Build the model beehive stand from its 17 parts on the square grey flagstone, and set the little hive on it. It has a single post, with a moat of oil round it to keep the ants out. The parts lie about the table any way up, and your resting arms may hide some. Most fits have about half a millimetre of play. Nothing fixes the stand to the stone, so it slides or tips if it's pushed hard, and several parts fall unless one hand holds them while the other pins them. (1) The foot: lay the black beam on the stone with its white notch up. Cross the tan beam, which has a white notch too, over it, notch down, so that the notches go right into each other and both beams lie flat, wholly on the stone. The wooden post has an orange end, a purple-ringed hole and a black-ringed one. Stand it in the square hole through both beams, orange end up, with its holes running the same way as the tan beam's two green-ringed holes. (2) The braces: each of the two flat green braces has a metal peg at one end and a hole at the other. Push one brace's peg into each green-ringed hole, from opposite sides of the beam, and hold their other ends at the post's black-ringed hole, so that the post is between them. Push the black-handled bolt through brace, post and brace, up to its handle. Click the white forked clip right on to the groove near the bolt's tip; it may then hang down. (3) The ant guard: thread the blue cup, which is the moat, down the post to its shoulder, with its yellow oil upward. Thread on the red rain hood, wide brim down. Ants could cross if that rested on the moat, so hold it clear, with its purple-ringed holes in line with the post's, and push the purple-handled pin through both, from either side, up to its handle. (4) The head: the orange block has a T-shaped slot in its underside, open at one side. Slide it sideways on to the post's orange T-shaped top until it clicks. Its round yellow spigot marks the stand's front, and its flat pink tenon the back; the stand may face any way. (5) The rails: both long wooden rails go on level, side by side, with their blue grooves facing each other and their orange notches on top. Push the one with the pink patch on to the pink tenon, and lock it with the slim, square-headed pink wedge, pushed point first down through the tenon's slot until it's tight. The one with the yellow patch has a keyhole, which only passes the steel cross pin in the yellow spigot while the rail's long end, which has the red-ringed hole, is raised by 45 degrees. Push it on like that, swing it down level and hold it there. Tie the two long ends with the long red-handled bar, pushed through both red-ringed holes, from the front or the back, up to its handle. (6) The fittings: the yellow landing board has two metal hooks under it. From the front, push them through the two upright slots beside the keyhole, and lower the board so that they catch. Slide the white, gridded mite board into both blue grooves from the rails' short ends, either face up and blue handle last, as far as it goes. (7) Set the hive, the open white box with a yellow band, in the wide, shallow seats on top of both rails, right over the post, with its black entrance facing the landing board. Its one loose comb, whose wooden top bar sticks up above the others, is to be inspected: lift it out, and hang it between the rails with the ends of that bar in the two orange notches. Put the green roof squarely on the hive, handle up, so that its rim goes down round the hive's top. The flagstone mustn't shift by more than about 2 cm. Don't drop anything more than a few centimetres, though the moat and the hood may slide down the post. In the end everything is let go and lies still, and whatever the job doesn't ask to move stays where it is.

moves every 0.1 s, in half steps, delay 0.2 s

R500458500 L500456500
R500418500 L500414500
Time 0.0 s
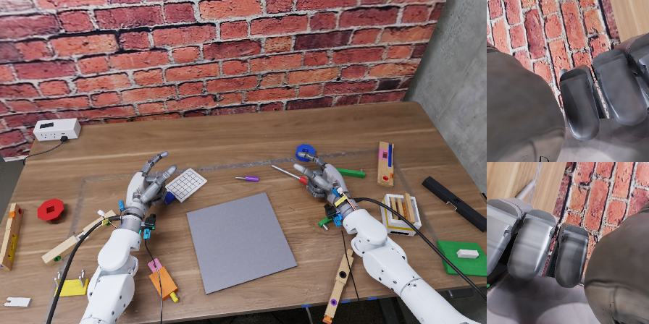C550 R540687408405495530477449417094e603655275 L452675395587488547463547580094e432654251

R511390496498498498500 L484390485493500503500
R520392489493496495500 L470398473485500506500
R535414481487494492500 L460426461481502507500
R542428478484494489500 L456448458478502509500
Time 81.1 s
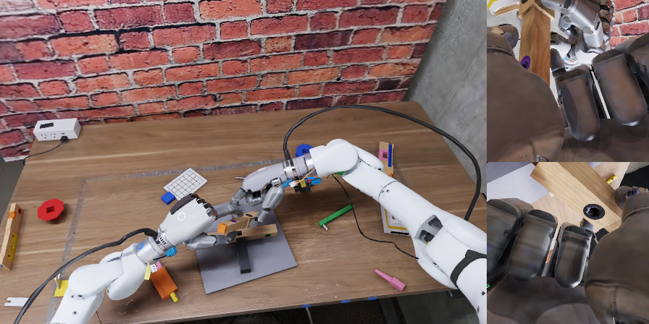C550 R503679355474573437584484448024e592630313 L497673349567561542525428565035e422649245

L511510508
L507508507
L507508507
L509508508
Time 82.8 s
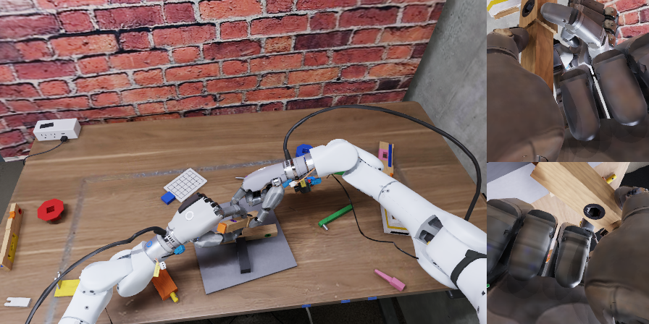C550 R503679355474573437584484447024e592630313 L500675352568561541525428565019e424651248

hold
hold
hold
hold
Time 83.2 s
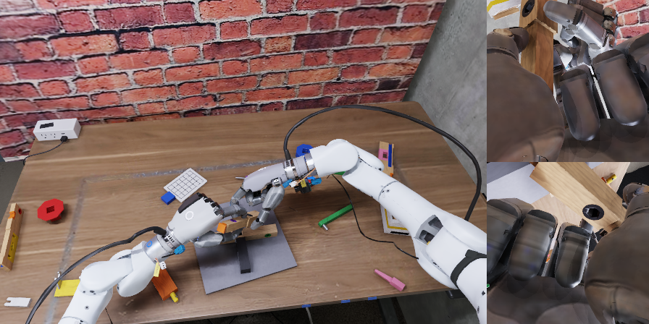C550 R503679355474573437584484447037e592630314 L500676352567561542525428565019e424651248

R506486513
R510472526
R512462536
R512462536
R508478524
R502492511
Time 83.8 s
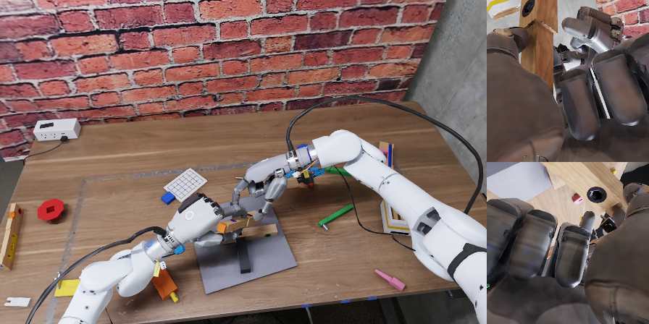C550 R505674360474573436584484448037e590627316 L500676352567561542525428565019e424651248

hold
hold
hold
R512474490507500497521 L494494513491494503490
R525448484515502496521 L487488528485488508490
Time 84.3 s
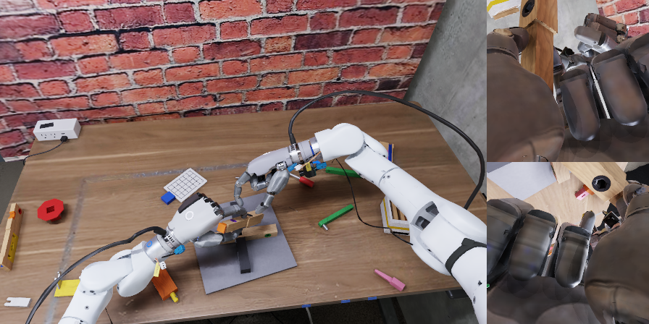C550 R506672362474573437584485447037e591625317 L500676352567561542525428565019e424651248

R532432479521500495511 L482480534483484507490
R514458478512498498500 L487486520489490504490
R514458476517498497500 L486488510487488506490
R521450471524498492500 L478490511480484509490
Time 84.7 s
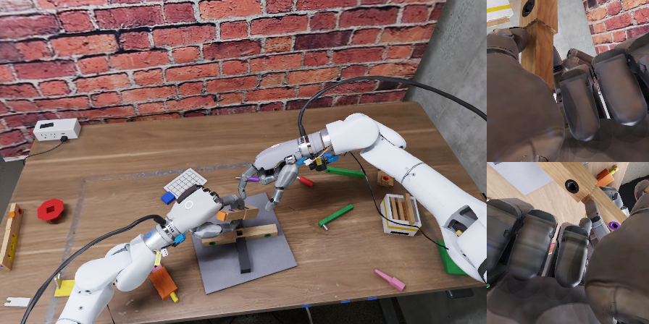C550 R510663361475579444582487444057e604623313 L499673357562567540522436573019e423650245

R522448479523498494500 L485484504485486506490
R516448478527498494500 L483488495483484507490
R520452475532500489500 L480488487474480510490
R523446471536498488500 L479482480472478512490
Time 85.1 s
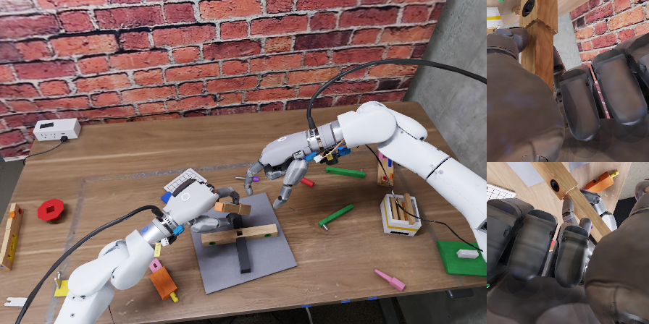C550 R514654357479588456582491443057e615618308 L495671359555575537517446583019e422650239

R517448470538496488500 L484482475474478512490
R515458472536496488500 L490488476474478510490
R514462474536496488500 L496490477472478510490
R512468474536496488500 L505492485472478510490
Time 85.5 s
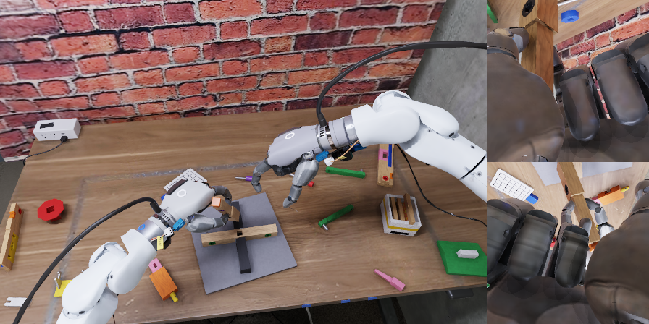C550 R519645353488597480582498442057e626611302 L491669356542586529507465594019e421650230

R510472475537494486500 L513492494474480508490
R508478475535492485500 L529498509474480508490
R506480477535492485500 L539500523474478510490
R504486478535492485500 L551498535479484507490
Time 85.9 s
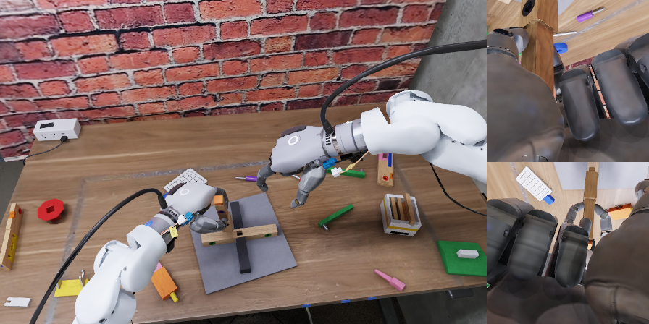C550 R522639349498600505584504445057e632604297 L490671354531594516493486599019e424652230

R502492476533490485500 L556500541483490503490
R500500478531486485500 L536516530491494503490
R499504480531484483500e496516499 L520526515
R499512482529482482500e491526505 L506522503
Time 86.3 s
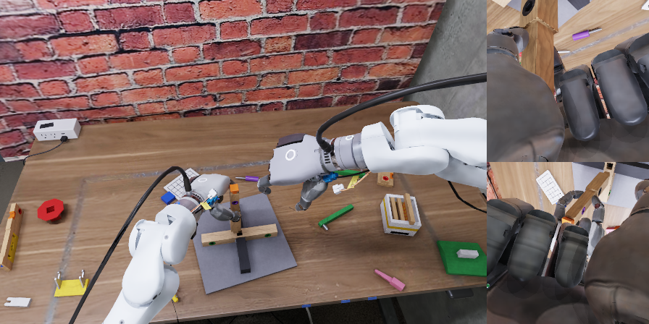C550 R523637346508595529587508452057e635601294 L497672360525597505482500598019e431656244

R493516481527480484500 L502510500
R494526487523478481500
R492534489521474481500
R489540492517472482500
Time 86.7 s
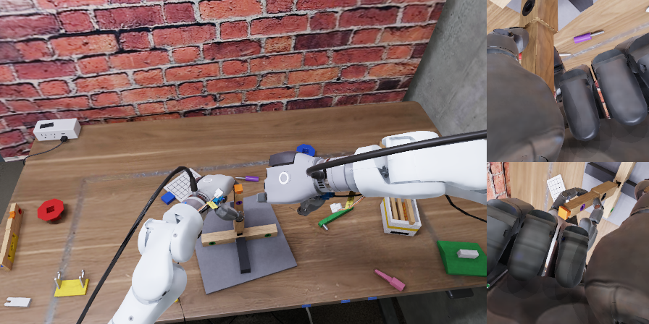C550 R523639344514585550593505464057e633604295 L499675361525597504481500598019e433656245

R487544494515470482500
R488552502511466484500
R487556506508466485500
R490562513504466486500
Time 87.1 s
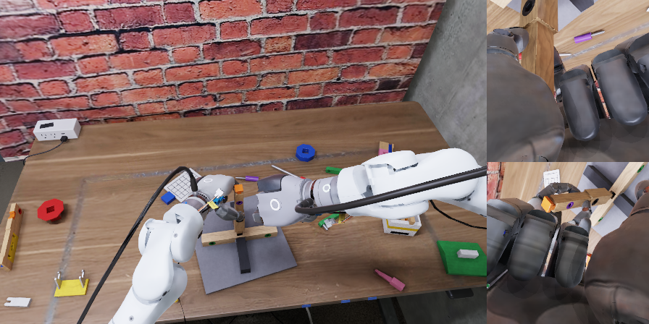C550 R521647343513576564599496484057e629608299 L499675361525597504481500598019e433656245

R490564513502464486500
R491568519500464488500
R491568521498464489500
R493570521495466491500
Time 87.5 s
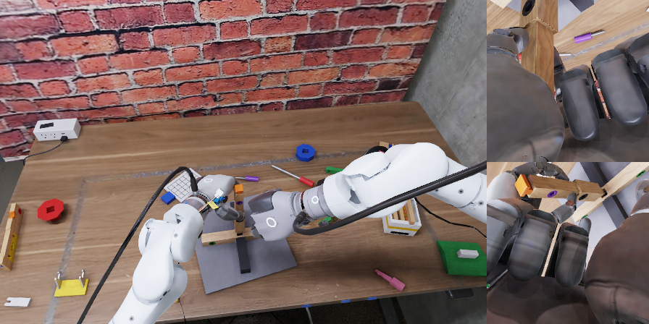C550 R518659346503572570599486509057e624613303 L499675361525597504481500598019e433656245

R493566521495470493500
R494552513495480495500e485496516
R494542509496486497500e498478514
R498536514499486496500
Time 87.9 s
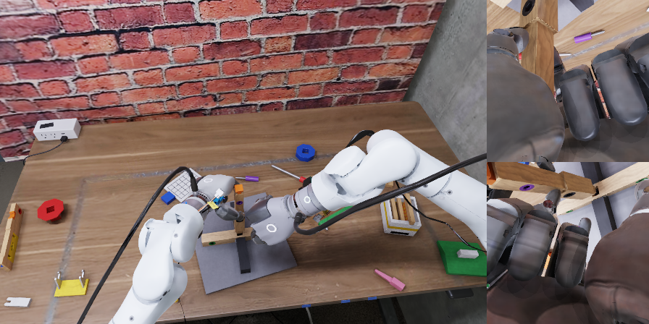C550 R517672351492572569593481531057e617618307 L499675361525597504481500598019e433656245

R500534510499488496500
R497526508498490498500
R497520506498492500500e502474511
R497516506e504470513
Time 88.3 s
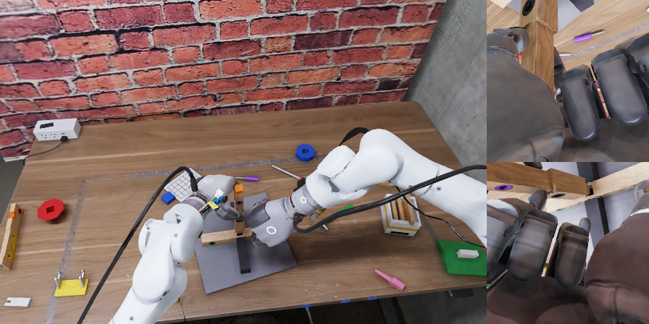C550 R516678354487573567589479540057e616616309 L499675361525597504481500598019e433656245

R503516509498496498500
R501518506498494498500
R499514506
R497514504500496500500
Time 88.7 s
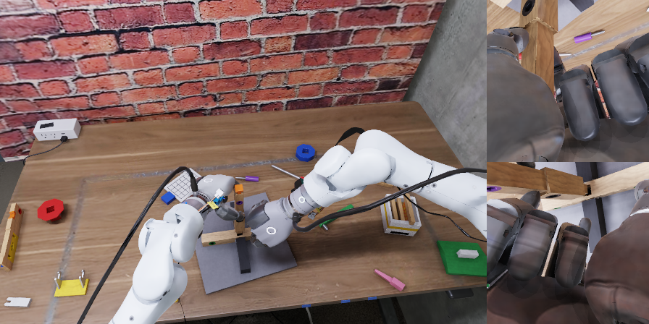C550 R516682355485573566588479544057e616612311 L499675361525597504481500598018e433656245

R498508502e499486506
Re501486506
R504500503
R504502503
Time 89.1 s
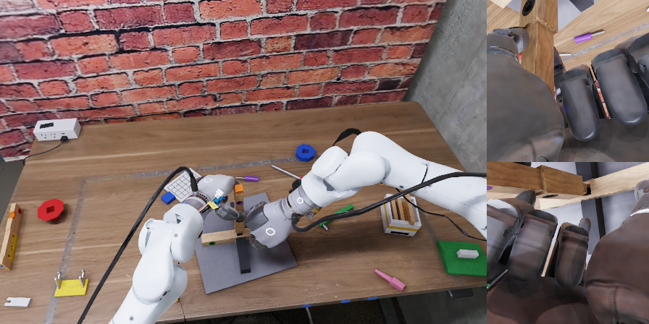C550 R515684355483574565586479546057e615612312 L499675361525597504481500598018e433656245

R504500503
R504500503
R504500503
hold
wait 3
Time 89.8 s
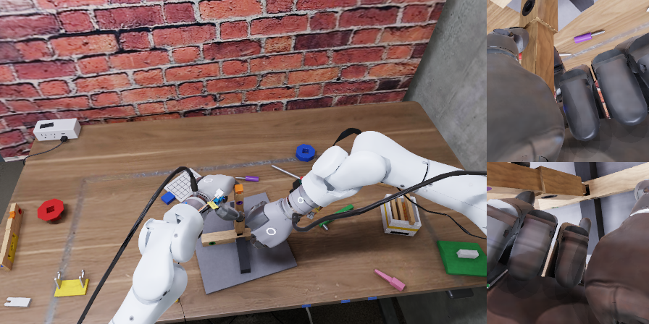C550 R515684356483574566586479546057e615611312 L499675361525597504481500598018e433656245

hold
L500506498
L500510498498498498490
L500512498
L498512498
L498510498
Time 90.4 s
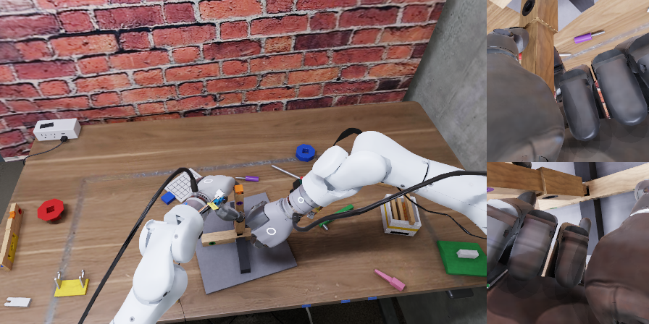C550 R515684356483573566586479546057e616611312 L499676361525597504481500598018e433657245

L498510498
L498514498
L498516498
L498520498
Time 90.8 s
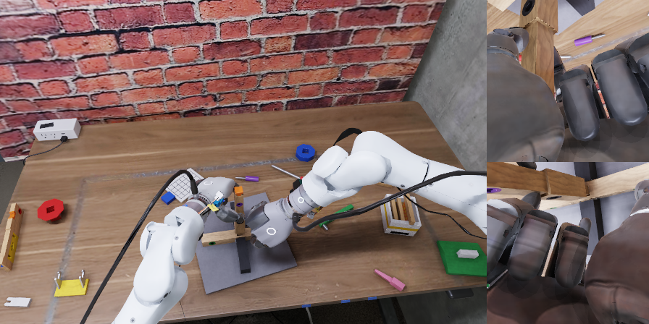C550 R515684356483573566586479546057e616611312 L499677361526596504480501598018e434657244

L498520498
L498516498
L499516496
L499516496
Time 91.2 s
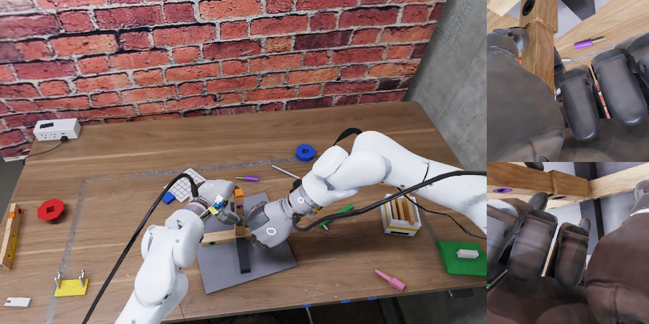C550 R515684356483573566586479546057e616611312 L499680361526596504480501598018e434657243

L498516498
L498514498
L498508498
L498506498
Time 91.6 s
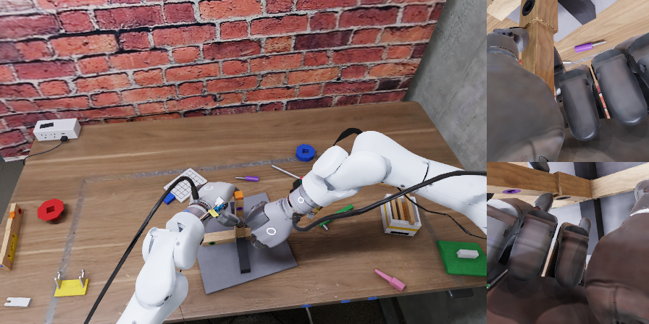C550 R515684356483573566586479546057e616611312 L499682361526596505480501598018e434657242

L498504498
L498504498
L498504498
L499504496
L499506496
L498504498
L498504498
L498504498
L498504498
L498504498
L498504498
L498504498
L498504498
L500504498500500500518
L500504498500500500518
L498504498500500500516
hold
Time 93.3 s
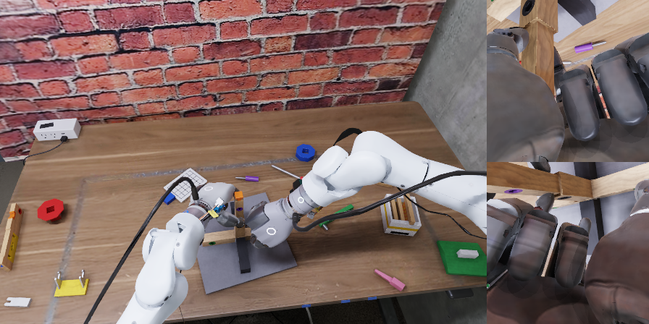C550 R515684356483573566586479546057e616611312 L499683361526596504480501598024e434657242

hold
L500496502
L500496502
L484496499
L472496496
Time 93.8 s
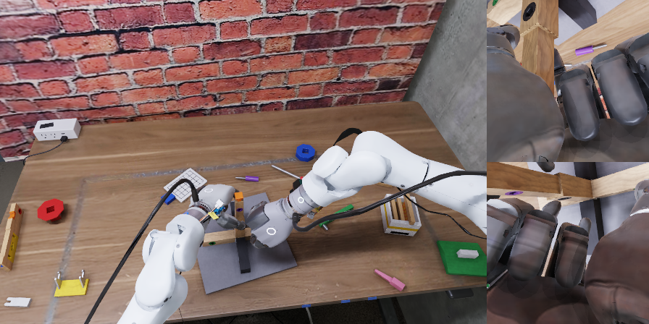C550 R515684356483573566586479546057e616611312 L499684360526596504480501598032e433657242

L466496497
L480496497
L484496497
L486496498
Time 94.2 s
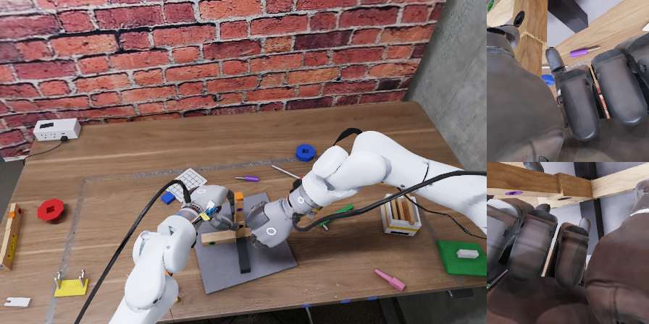C550 R515684356483573566586479546057e616611312 L494684360526596504480501598032e431656240

L484496499
L484496497
L486496498
L484498497
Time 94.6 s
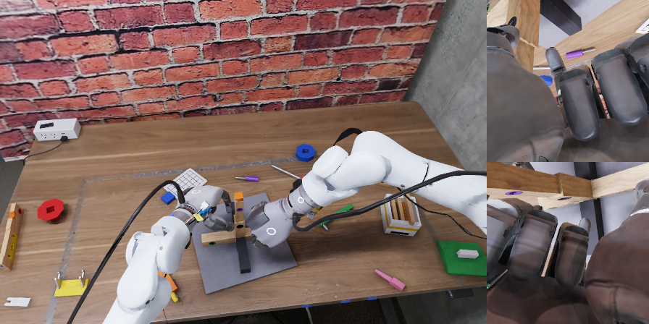C550 R515684356483573566586479546057e616611312 L492683359526596504480501598032e429655238

L490496498
L494496499
hold
hold
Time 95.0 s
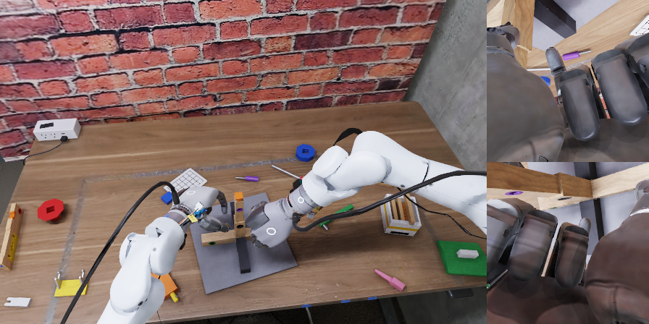C550 R515684356483573566586479546057e616611312 L489683359526596504480501598032e428654237

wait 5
L473496490502502511500
L447492477507504519500
L430490472508504524500
L455496480504502515500
L455498479504502513500
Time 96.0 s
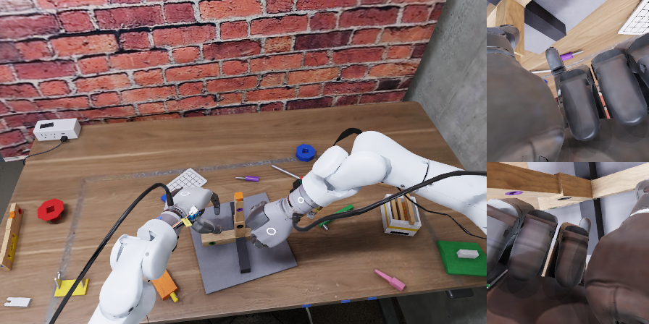C550 R515684356483573566586479546057e616611312 L483682356518598507482496598032e424652234

L444498473507502517500
L428500468509502522500
L457502477504502515500
L455504477504502515500
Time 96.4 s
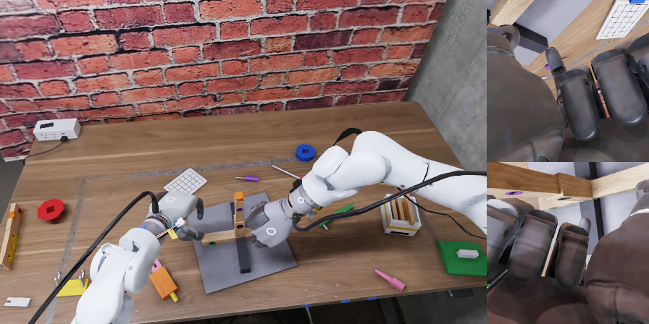C550 R515684356483573566586479546057e616611312 L472681351507599511485490598032e417646227

L444502471507502519500
L429504464506502523500
L457506475502500514500
L455506475502500514500
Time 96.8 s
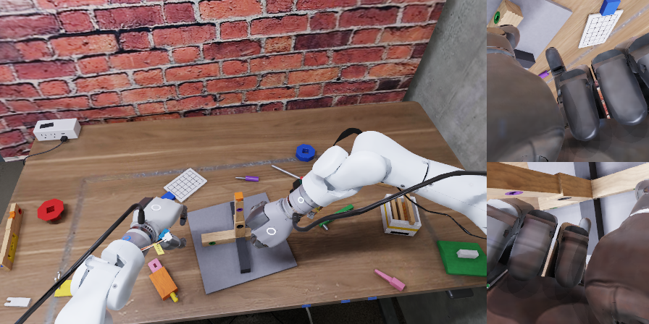C550 R515684356483573566586479546057e616611312 L462681347495599516488484598032e411639220

L444506471505502519500
L431508464506502523500
L456510473502502514500
L458510471500502514500
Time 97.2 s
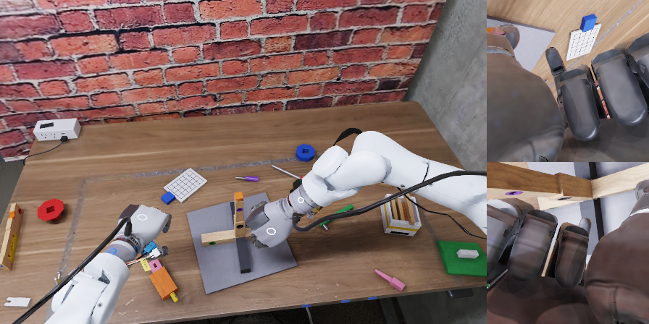C550 R515684356483573566586479546057e616611312 L452681342483597519492479597032e408632213

L444508471503502519500
L431512464504502523500
L454512472502500514500
L452516470499500516500
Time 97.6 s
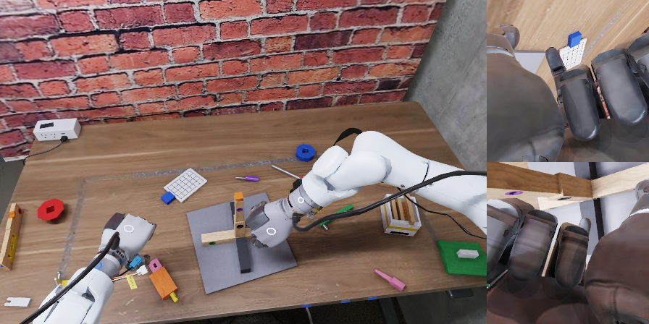C550 R515684356483573566586479546057e616611312 L442682337472593523496475597032e406626206

L442514468501502520500
L431518463500502522500
L452514474500500514500
L452516474500500514500
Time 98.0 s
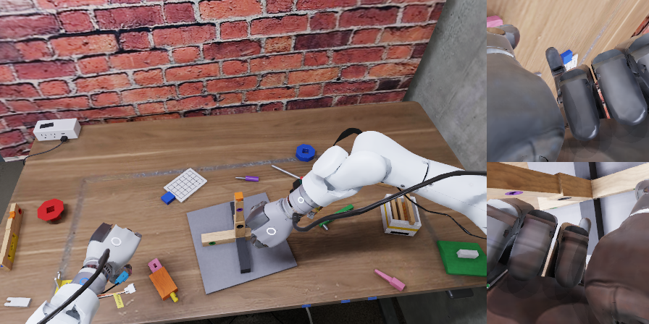C550 R515684356483573566586479546057e616611312 L432684331460588525502474596032e406621199

L442516470501504520500
L429522462498502524500
L452516472498500514500
L454516474500502514500
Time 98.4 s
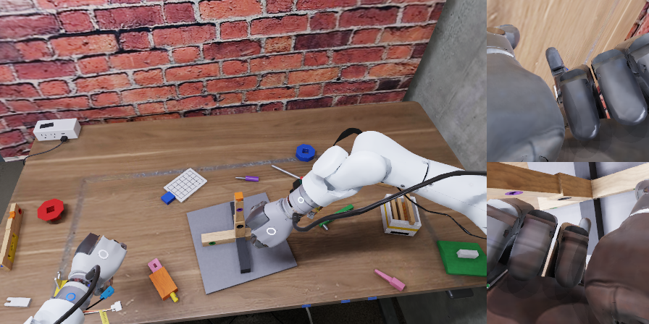C550 R515684356483573566586479546057e616611312 L422686326450582527507473596032e407617194

L440516470501504520500
L427524462498502524500
L452518472498500514500
L454518474498502514500
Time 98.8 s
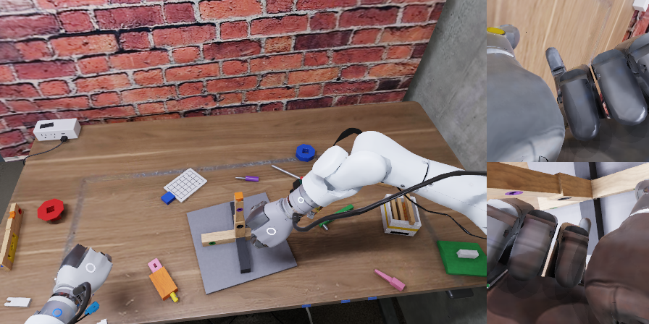C550 R515684356483573566586479546057e616611312 L412688322440575529514474596032e408614190

L442518472497504520500
L427526464496504524500
L452518474498502514500
L450518474498502514500
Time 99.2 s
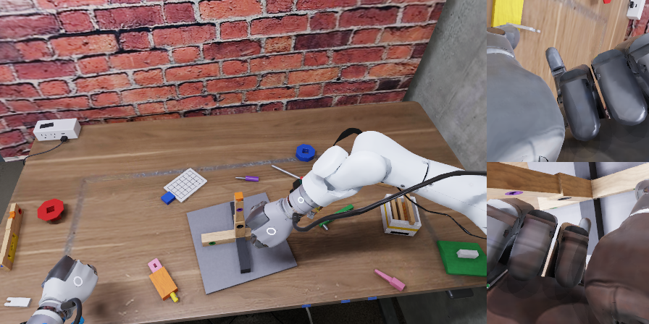C550 R515684356483573566586479546057e616611312 L402691317432567530520477595032e408611187

L439518474499506520500
L425526465496504524500
L451518476498500514500
L453516478498502514500
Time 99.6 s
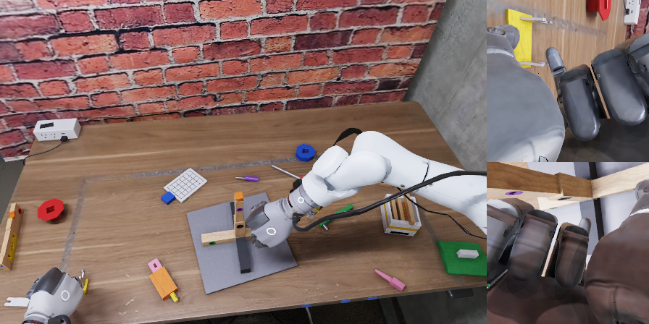C550 R515684356483573566586479546057e616611312 L392695312425558532527481595032e409609186

L443520477499506518500
L427528466496506522500
L453520476496504514500
L455520479496504514500
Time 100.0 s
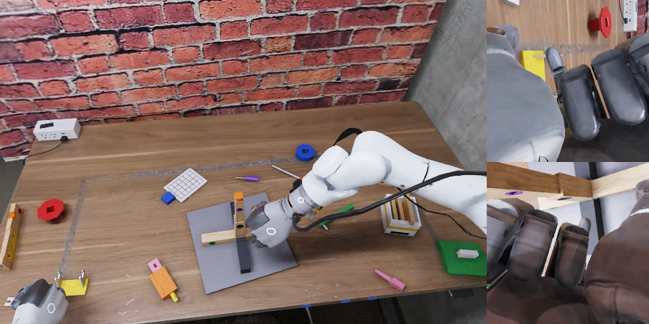C550 R515684356483573566586479546057e616611312 L381698308420549535532485594032e409609185

L445522479497508518500e502512502
L428528470496506522500e501516504
L451518480498502512500
L458518485498502510500
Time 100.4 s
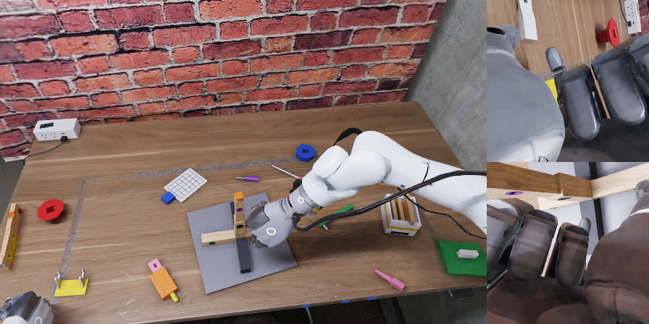C550 R515684356483573566586479546057e616611312 L371701304417540538538492592032e409609186

L459516489500506512500
L456520485498504512500
L464516486498502510500
L473510492499502508500
